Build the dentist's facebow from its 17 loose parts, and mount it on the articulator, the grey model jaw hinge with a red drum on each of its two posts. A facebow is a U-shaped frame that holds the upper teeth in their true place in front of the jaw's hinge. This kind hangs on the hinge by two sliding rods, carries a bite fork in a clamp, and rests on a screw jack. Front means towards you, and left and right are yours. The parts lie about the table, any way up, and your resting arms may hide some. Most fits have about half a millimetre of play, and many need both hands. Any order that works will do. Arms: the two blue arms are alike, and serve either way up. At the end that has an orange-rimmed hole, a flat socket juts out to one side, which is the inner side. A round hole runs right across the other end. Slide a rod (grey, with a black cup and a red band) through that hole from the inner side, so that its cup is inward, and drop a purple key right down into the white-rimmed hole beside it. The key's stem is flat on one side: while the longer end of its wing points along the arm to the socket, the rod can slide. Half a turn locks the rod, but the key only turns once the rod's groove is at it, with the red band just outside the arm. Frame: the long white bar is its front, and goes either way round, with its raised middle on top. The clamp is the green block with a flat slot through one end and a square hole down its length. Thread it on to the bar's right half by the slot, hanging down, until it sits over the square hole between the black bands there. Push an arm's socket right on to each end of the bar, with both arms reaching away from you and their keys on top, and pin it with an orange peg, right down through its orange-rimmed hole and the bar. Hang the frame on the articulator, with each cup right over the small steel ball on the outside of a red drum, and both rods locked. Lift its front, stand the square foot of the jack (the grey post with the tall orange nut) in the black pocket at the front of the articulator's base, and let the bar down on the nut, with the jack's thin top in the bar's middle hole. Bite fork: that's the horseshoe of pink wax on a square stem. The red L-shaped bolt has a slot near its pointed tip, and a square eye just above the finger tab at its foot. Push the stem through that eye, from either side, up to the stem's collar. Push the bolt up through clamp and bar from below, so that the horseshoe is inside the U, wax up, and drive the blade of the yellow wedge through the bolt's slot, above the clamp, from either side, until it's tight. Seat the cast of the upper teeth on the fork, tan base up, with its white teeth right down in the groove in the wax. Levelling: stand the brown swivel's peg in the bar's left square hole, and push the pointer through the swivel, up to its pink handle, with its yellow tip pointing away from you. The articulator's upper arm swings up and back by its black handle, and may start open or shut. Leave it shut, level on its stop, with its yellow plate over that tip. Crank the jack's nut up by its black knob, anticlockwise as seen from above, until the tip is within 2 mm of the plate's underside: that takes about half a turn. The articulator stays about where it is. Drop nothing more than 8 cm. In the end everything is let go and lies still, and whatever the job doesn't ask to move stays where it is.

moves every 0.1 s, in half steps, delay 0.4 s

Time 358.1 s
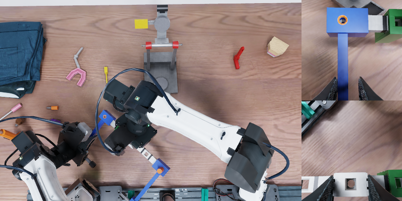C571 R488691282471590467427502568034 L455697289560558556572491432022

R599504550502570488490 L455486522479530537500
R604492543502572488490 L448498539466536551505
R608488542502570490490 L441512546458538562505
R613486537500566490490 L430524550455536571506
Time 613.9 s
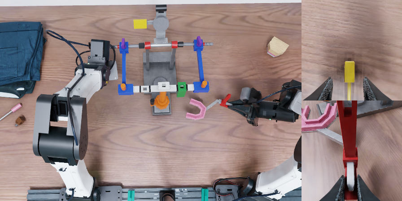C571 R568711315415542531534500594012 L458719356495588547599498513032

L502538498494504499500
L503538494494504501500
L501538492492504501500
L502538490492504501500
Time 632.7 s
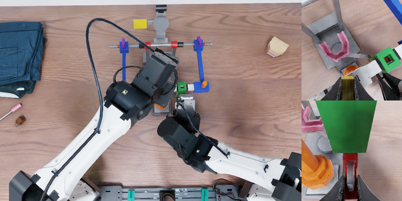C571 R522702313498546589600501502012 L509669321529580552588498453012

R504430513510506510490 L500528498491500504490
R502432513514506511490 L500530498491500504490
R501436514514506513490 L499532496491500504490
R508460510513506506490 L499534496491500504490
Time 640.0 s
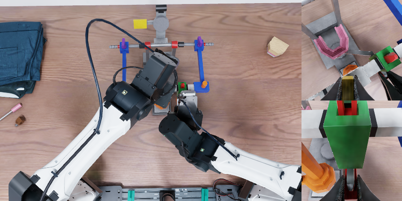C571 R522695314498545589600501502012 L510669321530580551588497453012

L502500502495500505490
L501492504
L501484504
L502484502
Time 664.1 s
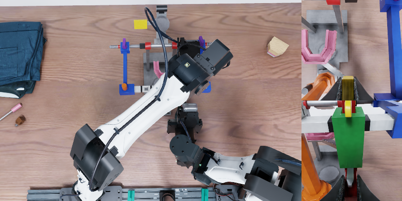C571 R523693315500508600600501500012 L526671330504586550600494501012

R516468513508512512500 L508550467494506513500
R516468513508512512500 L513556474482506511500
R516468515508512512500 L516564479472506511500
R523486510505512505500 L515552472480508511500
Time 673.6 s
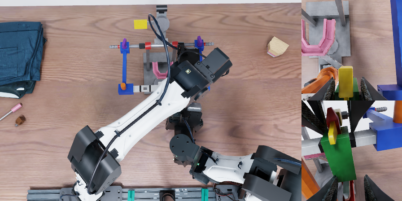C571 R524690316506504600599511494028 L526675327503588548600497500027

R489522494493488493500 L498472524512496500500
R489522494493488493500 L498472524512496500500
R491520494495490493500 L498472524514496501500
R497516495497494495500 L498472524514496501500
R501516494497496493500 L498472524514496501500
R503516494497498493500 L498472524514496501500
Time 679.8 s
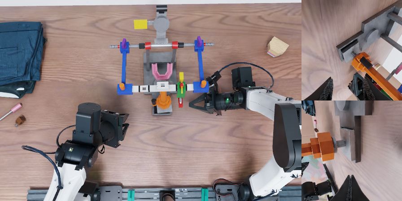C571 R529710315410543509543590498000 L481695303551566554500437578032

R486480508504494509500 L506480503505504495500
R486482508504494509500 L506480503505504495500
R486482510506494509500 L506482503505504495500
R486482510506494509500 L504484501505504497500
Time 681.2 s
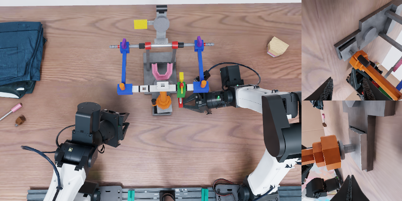C571 R525709315408538505538592496000 L481694303552565555500436577032

R488482508507496507500 L502494498
R488484508505496507500 L502496498
R486484508505496507500
R486484508505496507500
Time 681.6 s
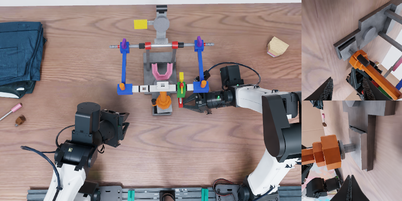C571 R525709315408538505538592496000 L481693303553565555500435576032

R489484506505496507500
R489484506505496507500
R489484506505496507500
R489484506505496507500
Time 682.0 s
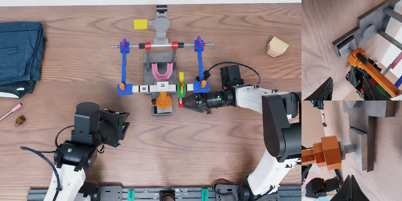C571 R525709316408538505538593497000 L481693303554564555500435576032

R489484506505496507500
R489484506505496507500
R489484504503496507500
R491486506503496507500
R495490505
R497494504
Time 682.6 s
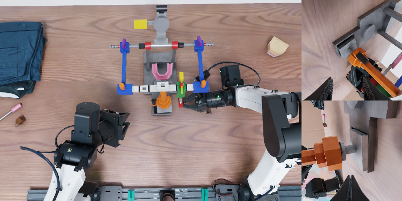C571 R524709316407537505537593497000 L481693303554564555500435576032

R498498502
hold
hold
hold
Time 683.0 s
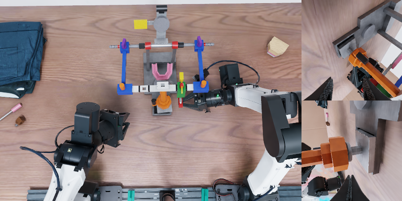C571 R524707316406535504535594499000 L481693303554564555500435576032

hold
hold
hold
hold
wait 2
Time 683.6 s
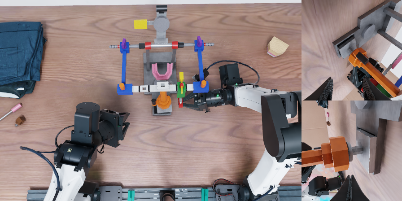C571 R524707316406535504535594499000 L481693303554564555500435576032

hold
R490500510498502498500
R478500520499504496500
R476494512499504496500
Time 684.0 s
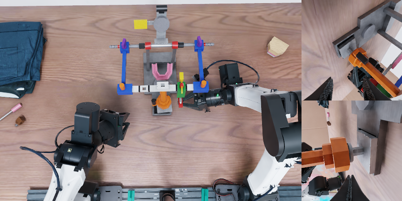C571 R523707316406534504534594499000 L481693303554564555500435576032

R480492496495506495500
R489494494493506495500
R494498491493508495500
R496496491495506495500
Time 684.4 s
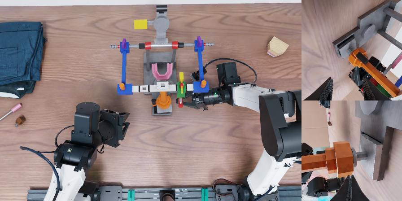C571 R520706318406534504534594503000 L481693303554564555500435576032

R496496491495506495500
R496494491497506495500
R496494491499504496500
R496494489497504495500
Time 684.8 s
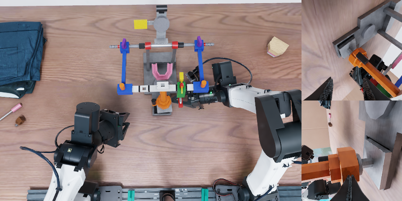C571 R518706318406534504534594501000 L481693303554564555500435576032

R494494491
R494494491
R494494489
R496494489
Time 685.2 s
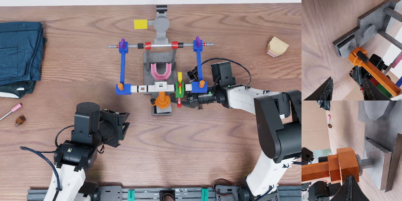C571 R517706318406535505535594500000 L481693303554564555500435576032

R498494489
R506488501502504498500
R514482513508506499500
R521478510508504501500
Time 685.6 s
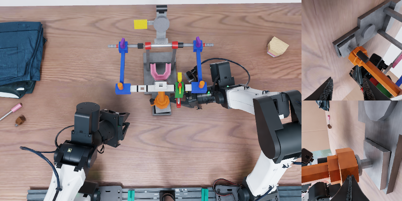C571 R516706319407535505535594500000 L481693303554564555500435576032

R528476505506502503500
R523474506508502503500
R518472513511502504500
R507486507508500501500
R500500500502498500500
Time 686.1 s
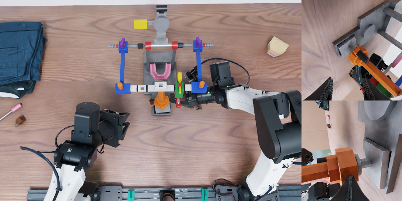C571 R517707317407536503536593497000 L481693303554564555500435576032

hold
R504502503
R506502501
R506502501
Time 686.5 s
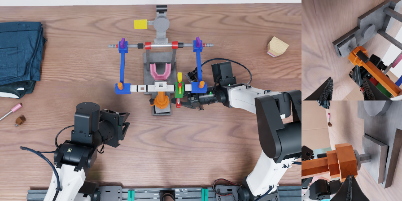C571 R518706318406535503535594500000 L481693303554564555500435576032

R506500503
R506500503
R506500503
R506500503
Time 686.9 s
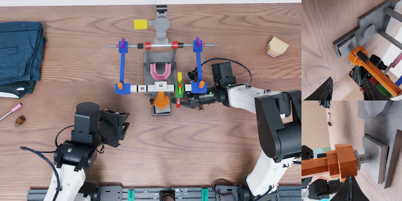C571 R518706318406534503534594500000 L481693303554564555500435576032

R506500503
R506500503
R504500503
hold
R511500508500504500500
R522500514
R509510504496506497500
R493518493495504495500
R486518485493502495500
R487522479487502494500
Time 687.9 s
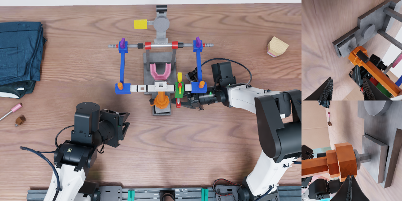C571 R519706318406535503535594498000 L481693303554564555500435576032

R489520482491502494500
R491520484491504494500
R493520482491504494500
R493520482489502494500
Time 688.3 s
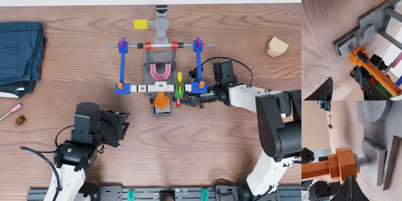C571 R518706319406534505534594500000 L481693303554564555500435576032

R493518484491502494500
R494516487493502495500
R494516487493502495500
R494516487493502495500
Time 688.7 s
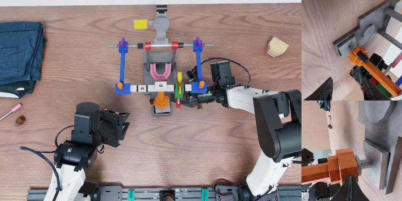C571 R517706319406534505534594499000 L481693303554564555500435576032

R494516487493502495500
R495516485493502495500
R503510496499502496500
R509504508503504496500
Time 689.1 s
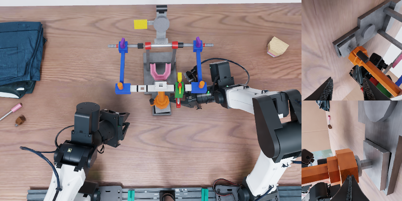C571 R516706319406535505535594499000 L481693303554564555500435576032

R515500505502502498500
R522498502502500500500
R518496503
R513492508508500503500
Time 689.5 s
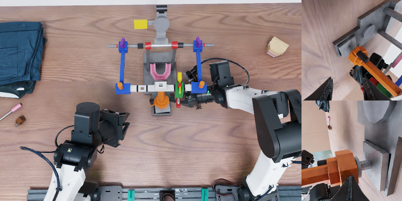C571 R516706319407535505535594498000 L481693303554564555500435576032

R500494502506498503500
R493496495502496500500
R495498495
hold
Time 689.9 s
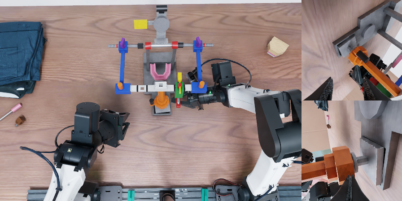C571 R518707319407535504535594498000 L481693303554564555500435576032

hold
hold
hold
hold
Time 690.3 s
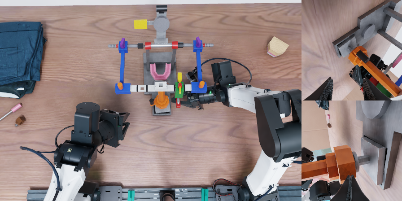C571 R518706318406535504535594498000 L481693303554564555500435576032

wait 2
R515506497503504492500
R534512494505508485500
R529522487506506479500
R520526481509504475500
R516534479507504471500
R516538477503506470500
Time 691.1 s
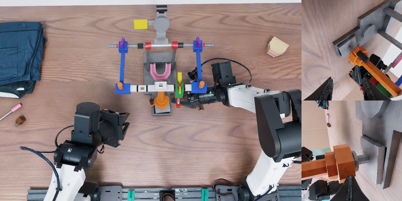C571 R518707317407537503537593497000 L481693303554564555500435576032

R510550477499506471500
R504558476492506474500
R504546480493506482500
R507536485492506488500
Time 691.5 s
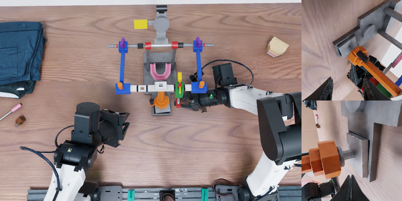C571 R521711316412547506547588499000 L481693303554564555500435576032

R504522491493504493500
R499510496496500497500
R499508496
R501508496
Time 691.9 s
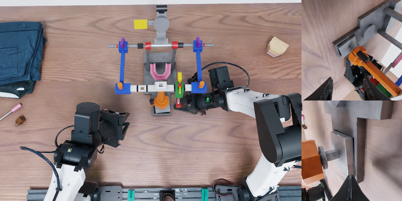C571 R520715315416554507554584500000 L481693303554564555500435576032

R500506498
R500506498
R500506498
R500508498
R500508498
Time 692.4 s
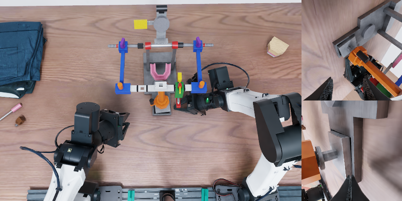C571 R520716315416554506554584499000 L481693303554564555500435576032

R500508498
R500508498
R500508498
R500506498
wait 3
R494502501
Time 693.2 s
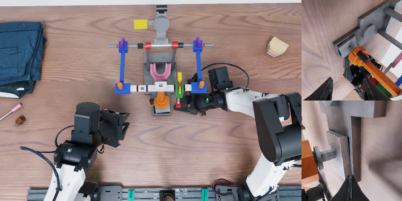C571 R520716314416554506554584498000 L481693303554564555500435576032

R487502504498502502500
R487504506498504498500
R493506507499506496500
R495506507499506496500
R495504505499504496500
R497512491492504497500
R499516482491504496500
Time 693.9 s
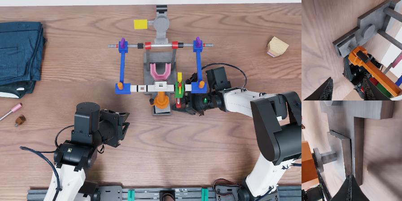C571 R518717315416554506554584499000 L481693303554564555500435576032

R497516483491504496500
R497514481492502497500
R499514484492502499500
R501514486492504497500
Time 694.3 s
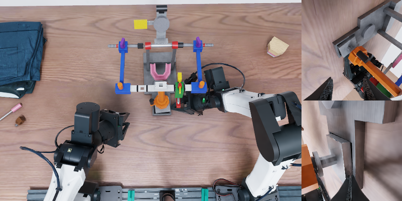C571 R517717315417555507555583499000 L481693303554564555500435576032

R502514486492504497500
R503514484492504497500
R514514488494504497500
R524516490494504497500
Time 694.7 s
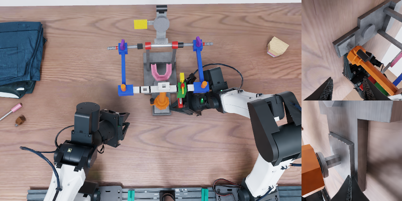C571 R516717315417555506555583499000 L481693303554564555500435576032

R524492502502502500500
R523470510509500506500
R524470514509502506500
R523472516509502504500
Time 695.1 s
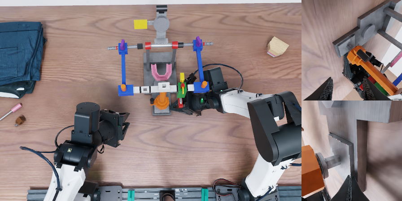C571 R516717315417555506555583498000 L481693303554564555500435576032

R518470515509502504500
R511470516511502506500
R503482509507500505500
R496496497501498504500
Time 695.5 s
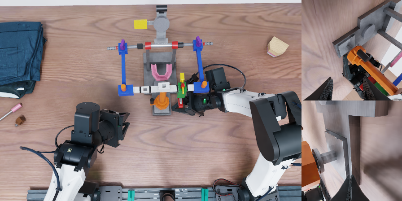C571 R519717314417556505556583497000 L481693303554564555500435576032

R496496499
R500494502
R500496502
R502496502
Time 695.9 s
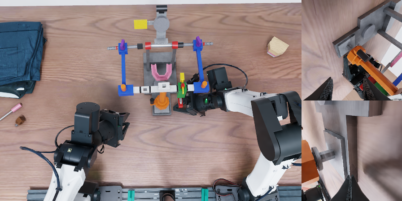C571 R520717314417555505555583498000 L481693303554564555500435576032

R502496502
R502496502
R502496502
R502496502
R502496502
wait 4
R523478506504502499500
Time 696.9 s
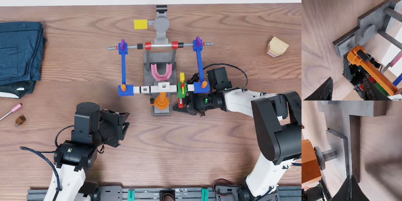C571 R519717314416554505554584499000 L481693303554564555500435576032

R546454514508504499500
R563444522510506500514
R563436532520504500507
R577448534522504492513
R598460534519504483509
